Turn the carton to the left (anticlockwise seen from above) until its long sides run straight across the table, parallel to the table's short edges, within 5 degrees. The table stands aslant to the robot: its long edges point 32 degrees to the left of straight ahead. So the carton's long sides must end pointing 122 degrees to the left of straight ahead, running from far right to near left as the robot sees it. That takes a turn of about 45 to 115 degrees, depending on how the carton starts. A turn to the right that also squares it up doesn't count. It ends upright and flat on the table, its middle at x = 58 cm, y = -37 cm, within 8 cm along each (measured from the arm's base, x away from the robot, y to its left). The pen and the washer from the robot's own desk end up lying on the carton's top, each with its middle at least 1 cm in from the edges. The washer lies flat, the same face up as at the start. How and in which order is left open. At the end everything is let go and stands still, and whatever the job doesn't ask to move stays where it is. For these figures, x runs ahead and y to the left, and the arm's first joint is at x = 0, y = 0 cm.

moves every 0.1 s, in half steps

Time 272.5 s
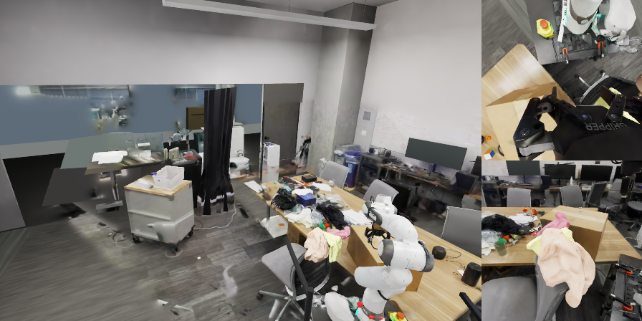C519 R728764573495599487402498521088e693692470

R508528520503524494460
R517556540506550489460
R524580555509570485460
R527594562509580483460
R526598564511584484460
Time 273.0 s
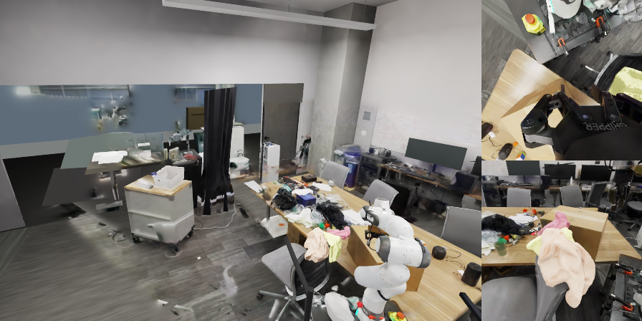C519 R732775581500600492414504552053e691691475

R526596566511586484460
R526594566513586486460
R526592566513586486461
R526592566513586486469
R526592566513586486478
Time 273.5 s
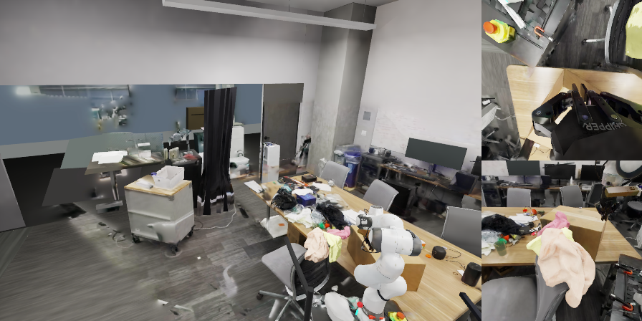C519 R736790592507600498449505586013e690687487

R527588562511580486487
R528582556509574485500
R529572550509566485500
R530564546507560485500
R524540535504542489500
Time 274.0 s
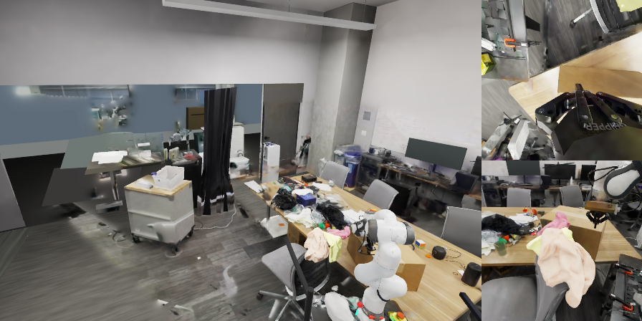C519 R740806601515599500493501600000e693685503

R520520524503524493500
R517504517503512496500
R516494513501506496500
R514492511
R513494509
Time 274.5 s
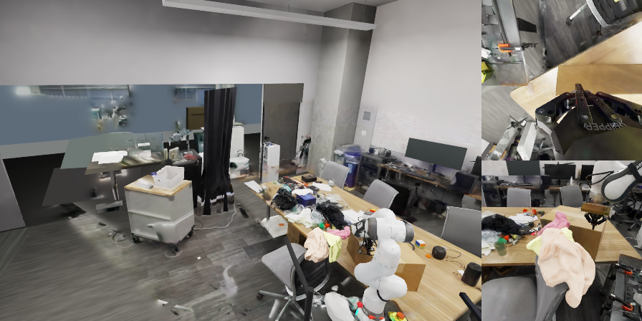C519 R741809603516599499503500600000e695685507

R511494506
R511496506
R511496506
R511496506
R511496506
R511496506
R509496504
R507498503
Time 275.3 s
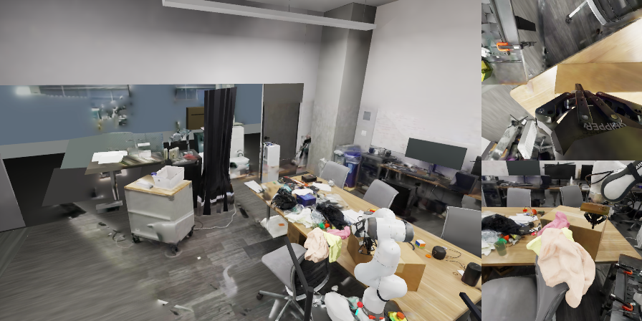C519 R741808604517598499504500600000e695685507

R504500501
hold
hold
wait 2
R501526496
R501558494
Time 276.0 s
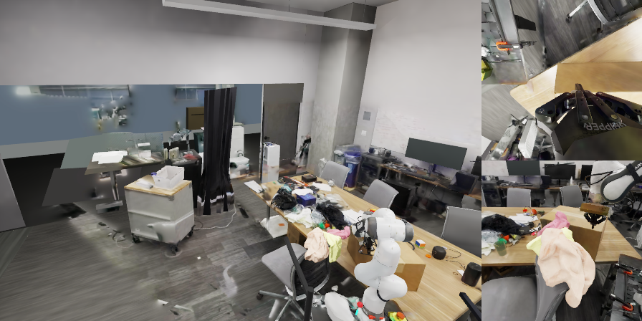C519 R742809604518598499504501600000e696685509

R501588492
R501610492
R500618490502498502500
R498614491
R507582493
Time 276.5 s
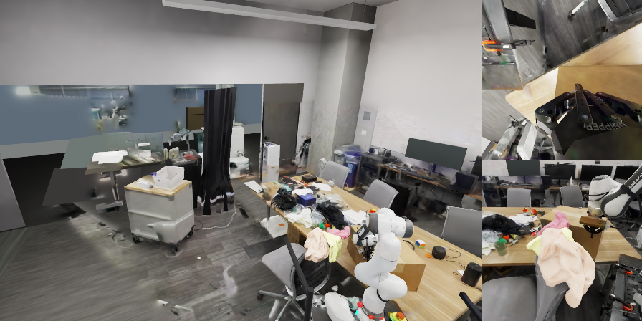C519 R743827603518598497504502600000e703686519

R515548497
R523520498
R528506501
R530500502
R529502499
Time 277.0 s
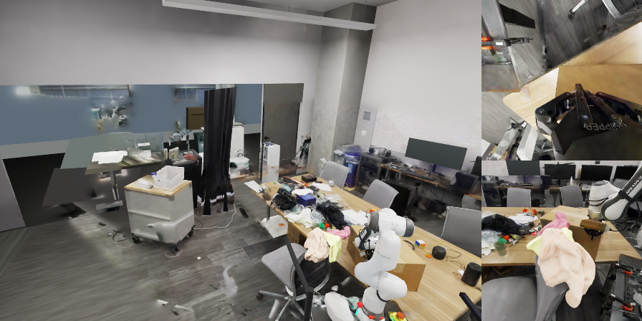C519 R747832602518598497505502600000e707687524

R529502497
R531502496504496501500
R534504494504494501500
R538502493504496501500
R545500486504494501500
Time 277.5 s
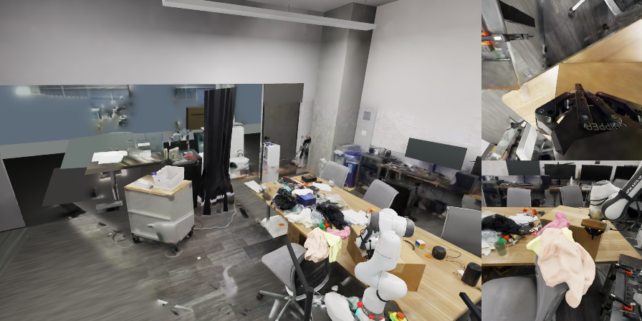C519 R749832602518598498504502600000e708688524

R554498482504492501500
R566498474504490501500
R577494468504490501500
R587492462504490501500
R600490456504486499500e514498482
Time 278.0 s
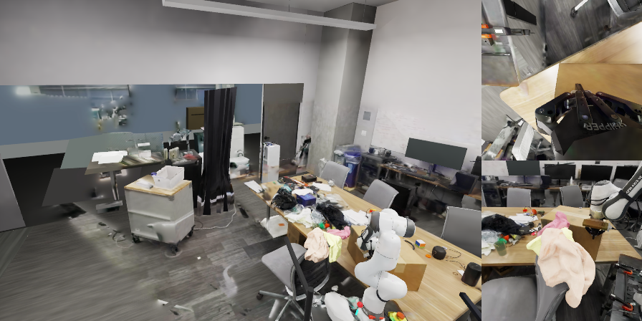C519 R751832601518598498500502600000e708688524

R618494447504484499500
R616498447506486499500
R605502453504484499500
R596500455504484501500
R593494459504484501500
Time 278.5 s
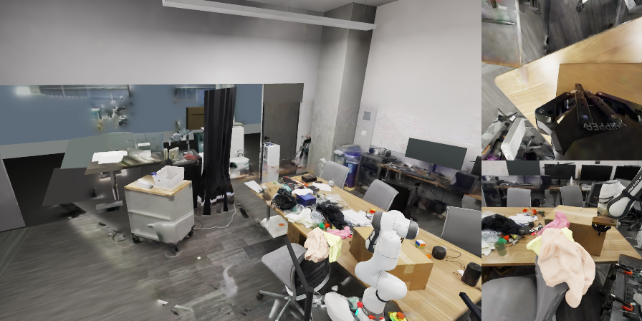C519 R767832593517598500489502599000e712688522

R595492461504484501500
R599488464504486499500
R602486468504486499500
R601490474506486499500
R595494481506488499500
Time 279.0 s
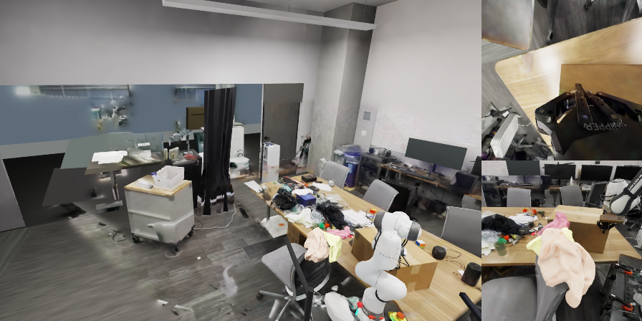C519 R777832588516599501480503598000e715688521

R588494486507490497500
R573492493507494497500
R566490496507494497500
R563490500507496497500
R564490498507496497500
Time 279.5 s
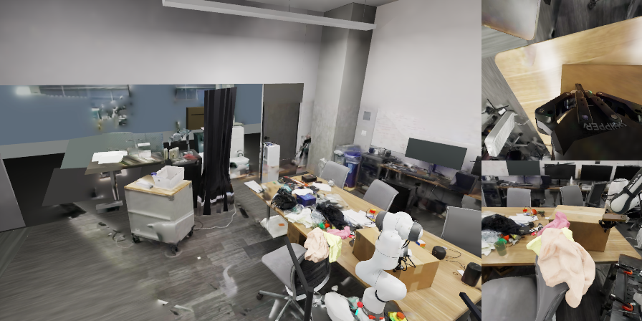C519 R783832585516599501475503597000e717689522

R565488498507496497500
R565486498507496495500
R567490499507496495500
R563490500507496495500
R559490501507496495500
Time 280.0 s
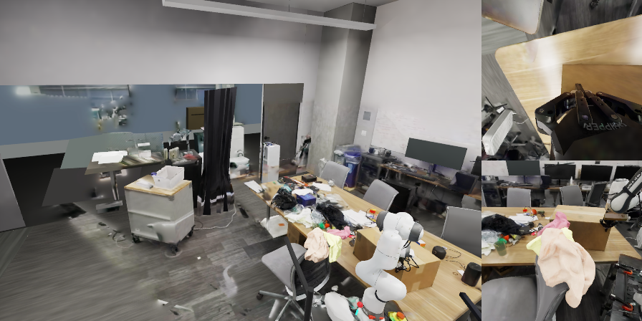C519 R787832584516599501473503596000e718689522

R553488502507498497500
R548486503509500498500
R546484503507500497500
R500500500500500500500
hold
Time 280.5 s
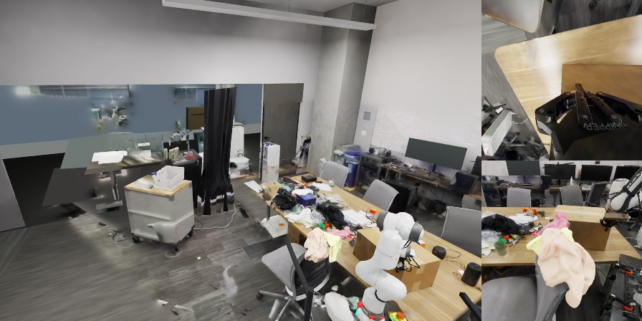C519 R787832584515599502472502596000e719689522

hold
hold
hold
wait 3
R483478495498492498500
R461456489496482497500
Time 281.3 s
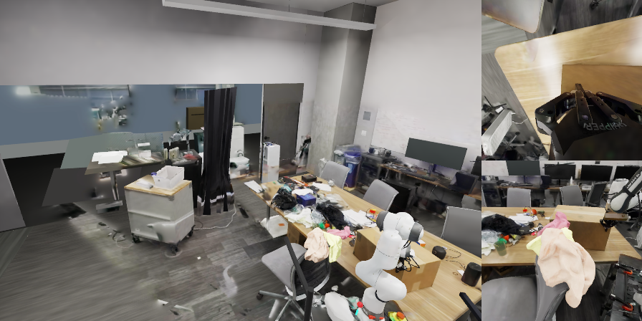C519 R787832584515599501471503596000e717689521

R460410486495470495500
R461368482493460493500
R467346494491456492500
R468340506493454493500
R474384552493452495500
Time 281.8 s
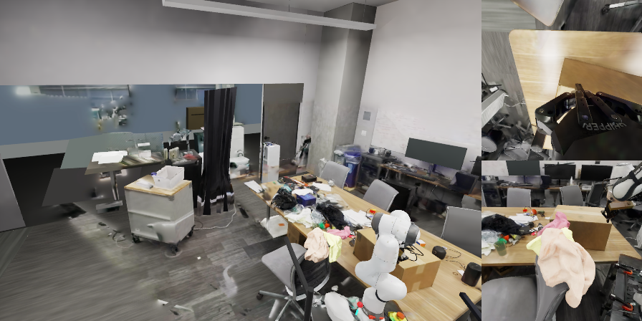C519 R785813586521598500452510587000e706685512

R484430595493452497500
R492476629490452498500
R503504647488452498500
R516518654486452497500
R523522657486452497500
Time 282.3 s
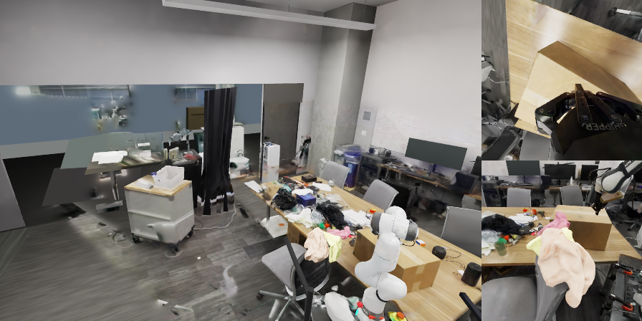C519 R784803609526596504428517568000e708687519

R525520659486452497500
R526516662486450497500
R520514663485450495500
R514512663487450495500
R503512666487452495500
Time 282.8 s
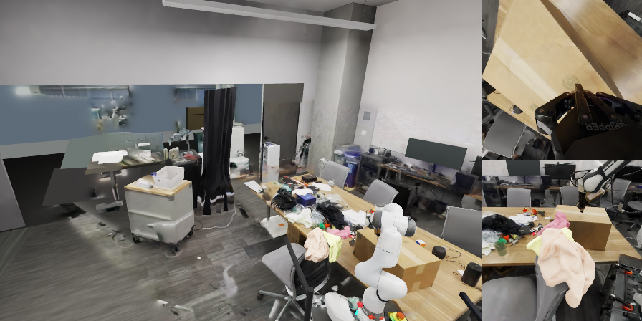C519 R787805638530595506413525543000e720695536

R495510666487452495500
R485510666487452495500
R476510667487450495500
R467510665489450496500
R461512664489450496500
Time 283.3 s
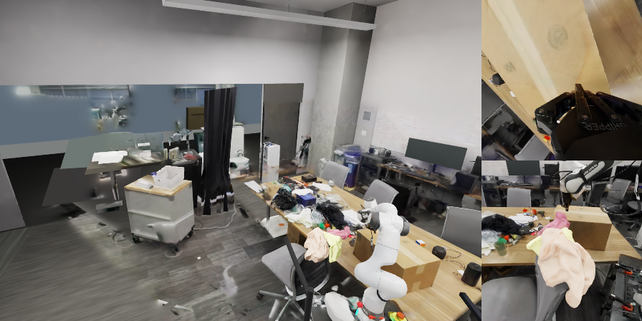C519 R784805663533594508406531517000e725705551

R457512661489452496500e505602603
R455510660489452496500e496614605
R460510645489456496500
R467508630491462496500
R477508610493468497500
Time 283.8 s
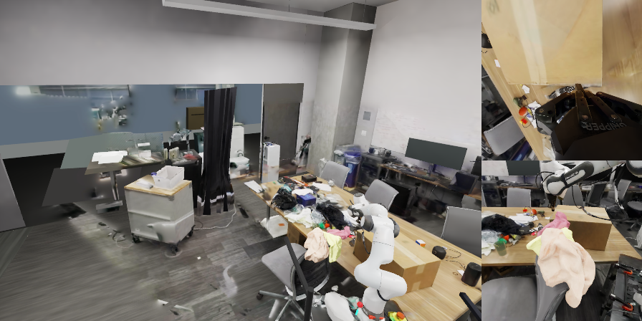C519 R774807689534593511407535489000e724722567

R484506595494472499500
R494504566496480499500
R498502542498486502500
R501502525498492502500
R501498515497494504500
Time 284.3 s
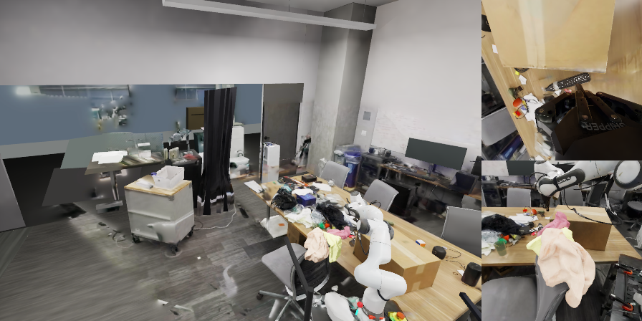C519 R773808700535593513410537479000e723734575

R500496510499494504500
R497496507499494504500
R495498505499494504500
R493500505499494504500
R493500505499494504500
R493500505499494504500
R493500505499494504500
R493500505499494504500
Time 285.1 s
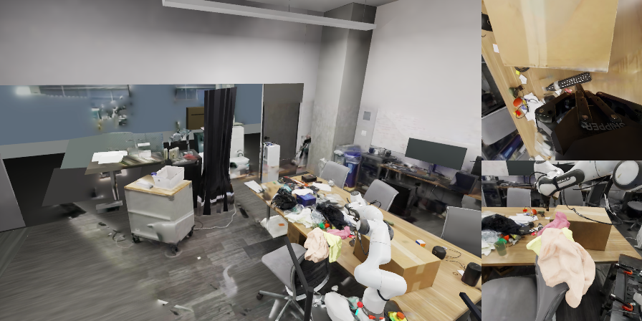C519 R773808700535593513410538478000e723735575

R493500505499496504500
R493500505
R493502503
R494502501
R494502501
R494502501
R494502501
R494502499
R494502499
R494500499
R494500499
R496500499
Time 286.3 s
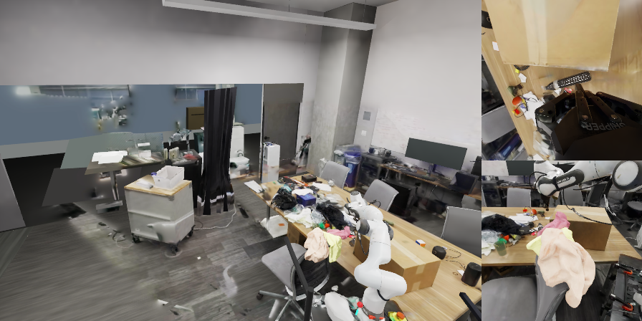C519 R773808701535593513410537477000e723736576

R496500499
R498528502
R502558502500502500500
R505586505
R510600510503502496500
R515602515505504493500
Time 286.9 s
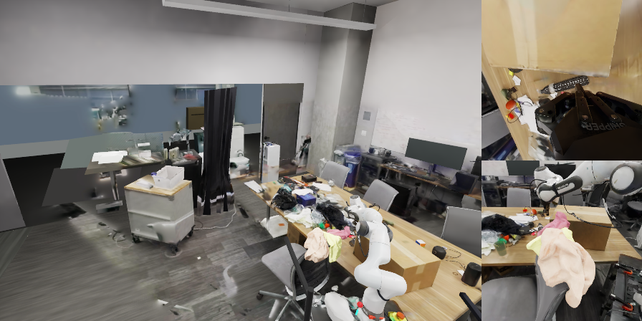C519 R773819700534593511410536476000e723740577

R519600518508504491500
R519568508508504491500
R519538497507504493500
R519512487507504495500
R516500481505504497500
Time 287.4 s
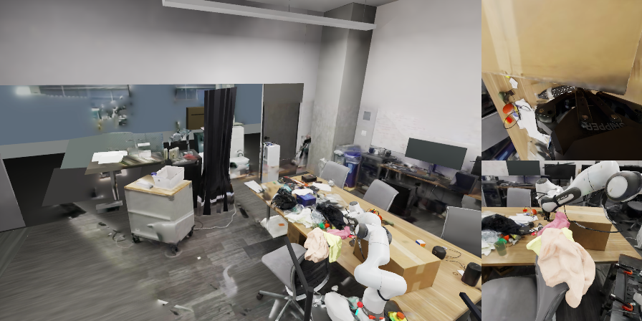C519 R775832701537592512411538477000e724746579

R513500474
R510500467
R509498461
R506494456
R503492452
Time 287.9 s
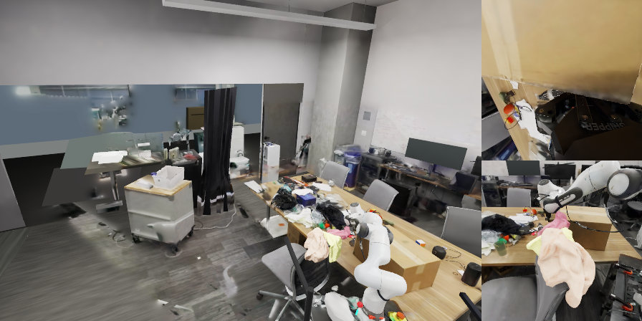C519 R777833699537592514411539477000e725743577

R505494442
R503498431496502501500
R501502421489500502500
R497506410483500505500
R496508402478498508500
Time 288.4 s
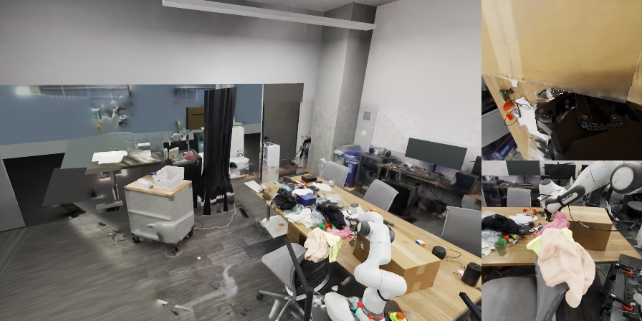C519 R775832698536592516411539476000e725739576

R494508391473496511500
R492508380469494512500
R490508370466494516500
R490510362466494518500
R490508358468494518500
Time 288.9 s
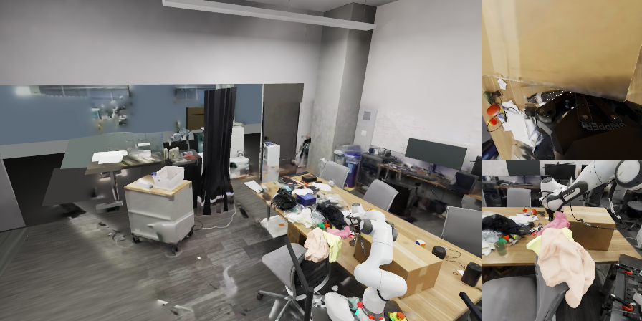C519 R771833689529595508411530465000e727733573

R489504353468494518500
R492504350471494515500
R490500349471494513500
R492502348472494509500
R493500346472494509500
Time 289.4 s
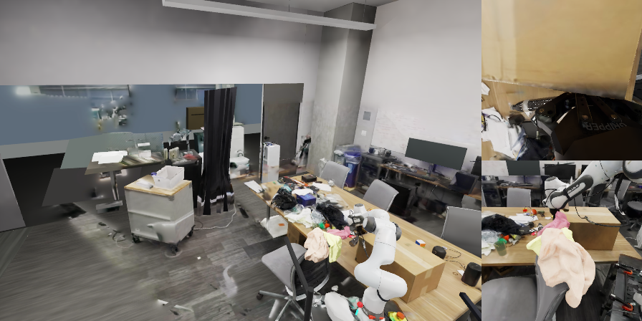C519 R768833677523597500412521457000e729726568

R493496346476494510500
R493496344478492510500
R495494342480492510500
R495490342482494509500
R497488343484494509500e486412424
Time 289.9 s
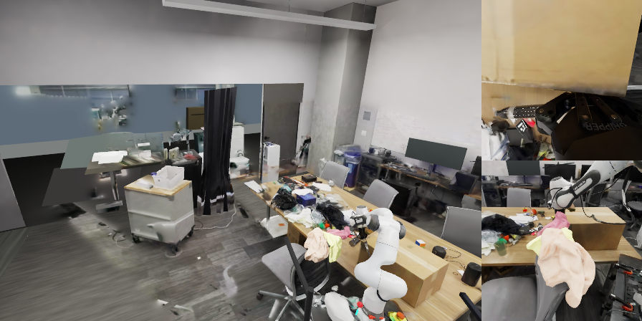C519 R765834666518598495415513450000e730719562

R499492343484494509500
R501490343486494508500
R505488344486494508500
R509490345487492504500
R512492343489492502500
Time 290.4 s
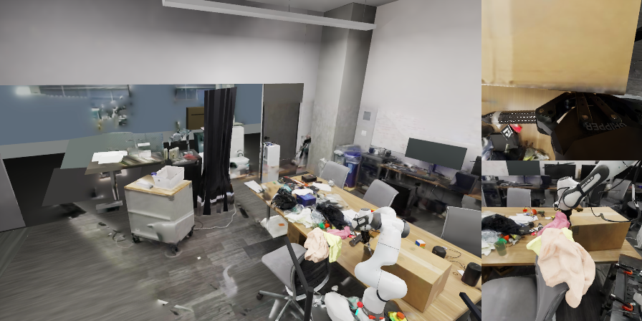C519 R763834652513599493418507443000e729711555

R511494345492492500500
R510494343492492500500
R512490341492492499500
R514488342492492499500
R514486342492492499500
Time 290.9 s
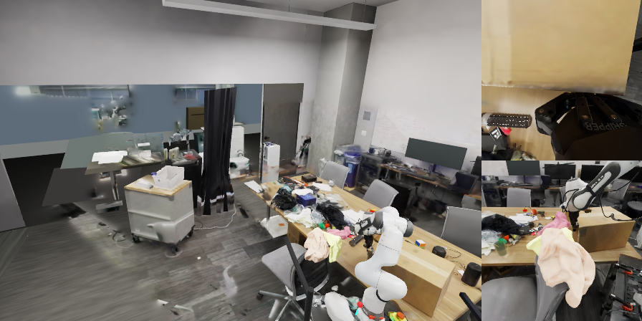C519 R762834638513599493424506435000e727703547

R515484344492492499500
R517486348493494497500
R519490359494494497500
R521492370494496497500
R519494388
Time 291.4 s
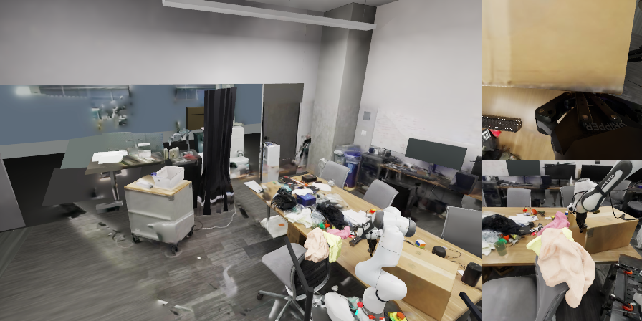C519 R763833625514599494429505430000e724697540

R520494396494500497500
R521496402
R522496404
R522498404494502497500
R524496405
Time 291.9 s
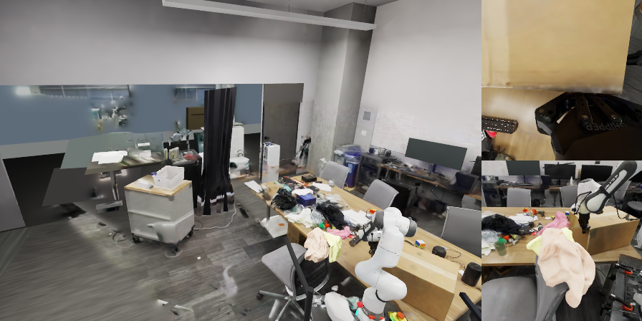C519 R762834621514599494430505429000e722696537

R526494405494502497500
R526492407
R527490413
R528494420
R526496426
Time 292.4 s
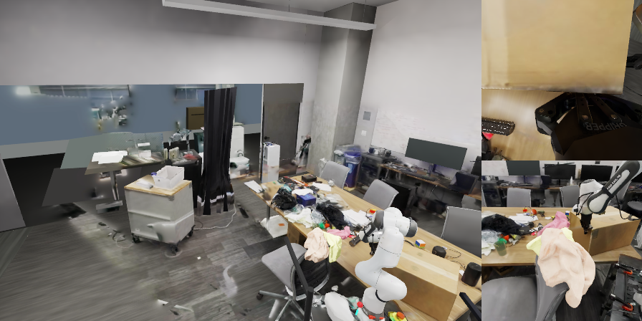C519 R762834617514599493431505427000e721695536

R528500430
R500500500500500500500
hold
hold
R501502494
R498502489
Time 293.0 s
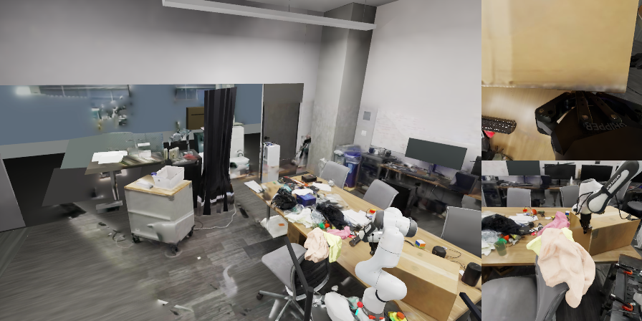C519 R763834618514599494432505427000e722695536

R498502487
R498502489
R498500489
R498500489
R498500489
R498500489
R498500489
R498500489
R500500492
R500500492
R500500492
R499498494
R499498494
R499498494
R499498494
R499498494
R501498494
R501498494
R501498496
R501496496
R501496496
R501496496
R501496496
R501496496
R486474512504514501500
R470452527507526503500
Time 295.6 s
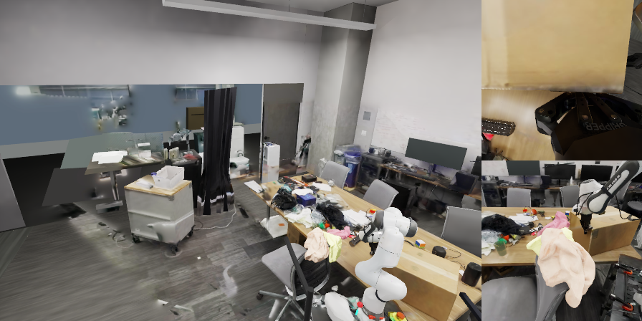C519 R762833618513599493429505429000e721694535

R470406529511542506500
R468368527513552509500
R488344528515558509500
R507336530515560509500
R550382546514562511500
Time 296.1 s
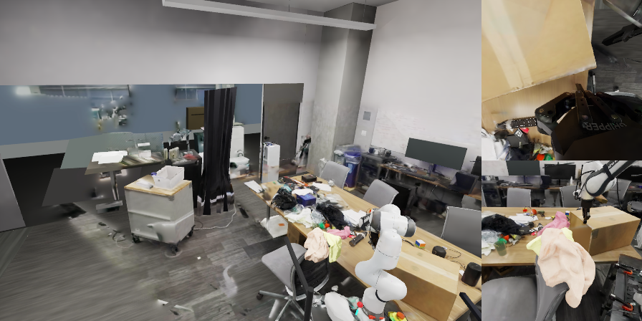C519 R760813621509600498411507454000e712689527

R590432564516562513500
R619478580515564515500
R637510591515564519500
R641524602514564521500
R642526610514564521500
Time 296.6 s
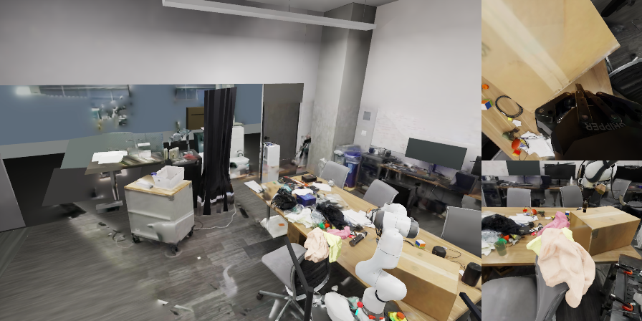C519 R784802630506600507400506498000e720693531

R641524614517562519500
R641520616517562519500
R641518614517562519500
R643518613517562519500
R645518613517564517500
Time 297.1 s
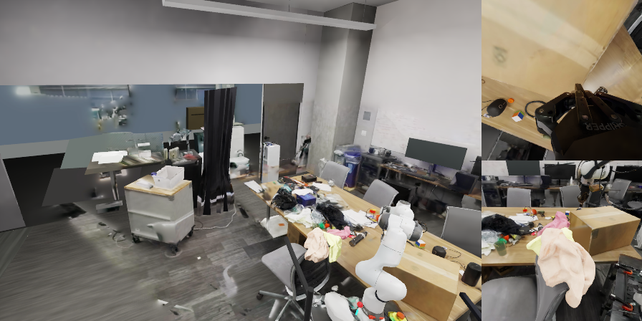C519 R810802645504599516408498538000e736706542

R647520614517564517500
R639536614517560517500
R631550615515556515500
R588584602512538512500
R553604594509520508500
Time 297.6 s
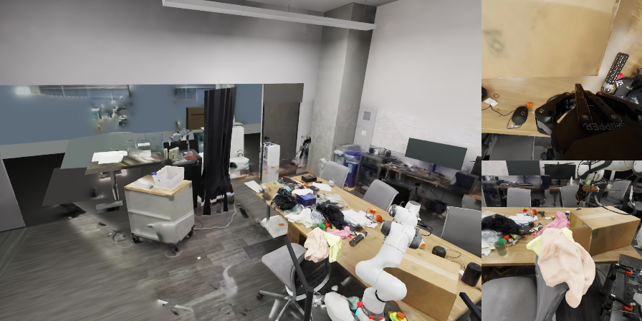C519 R833807657504597523426488566000e749727553

R518612579507508505500
R496616562503504505500
R493602546
R499584536
R505556527
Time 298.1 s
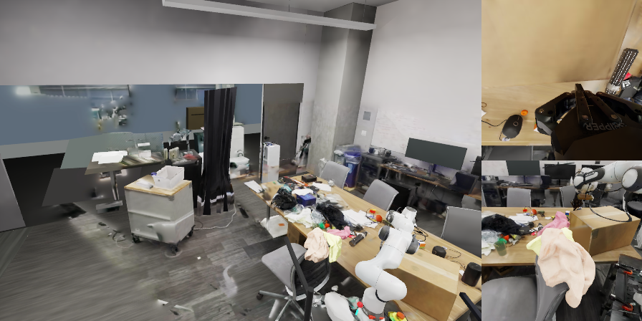C519 R832824664502597523428486568000e752741559

R506536522
R506522522
R504518521
R502520521
R501522518
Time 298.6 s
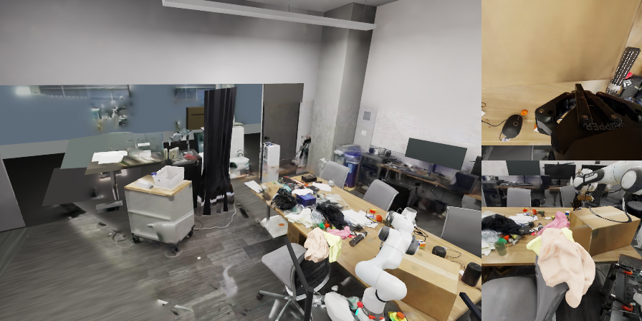C519 R833824664503597524428486568000e753743560

R501524518
R501524518
R501524518
R501524518
R501526518
R501522516
R501514515
R504502511
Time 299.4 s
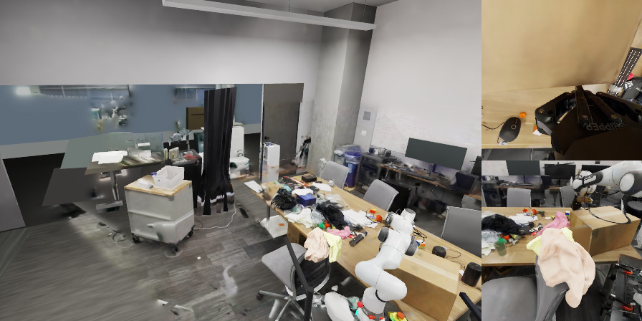C519 R832828665502597523428485568000e753745561

R506496509
R506496509
R504496509
R504498509
R503500507
R503500507
R503500507
R503500507
R503500507
R503500507
R503500507
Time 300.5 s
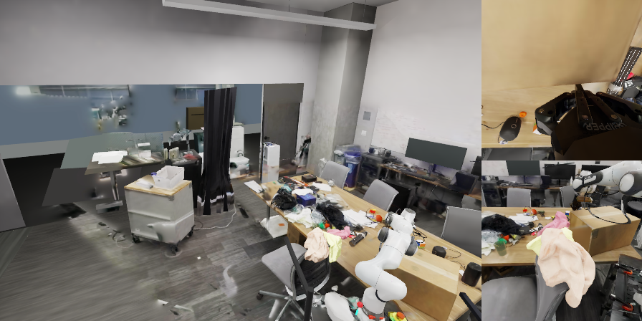C519 R833827666502597524428485568000e753746561

R490502500
R477508492
R470508484
R466508473
R464498467
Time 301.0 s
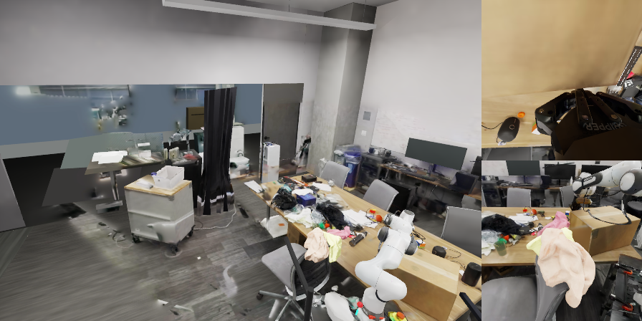C519 R831830667504597526428484568000e752744560

R462492464
R460490462
R456492461
R449496458
R440500452495498505500
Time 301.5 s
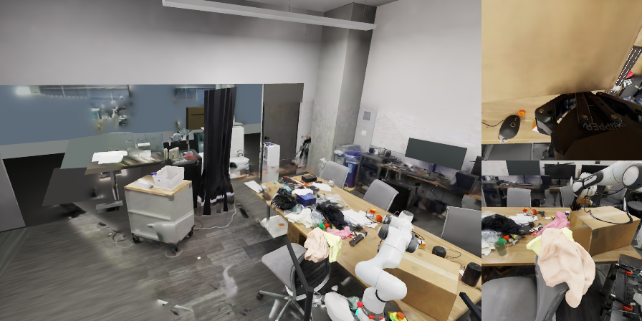C519 R830829666506596528428485568000e751739559

R432504450488496508500
R422508449479494512500
R412510447473492515500
R407512446466490518500
R397510442462488515500
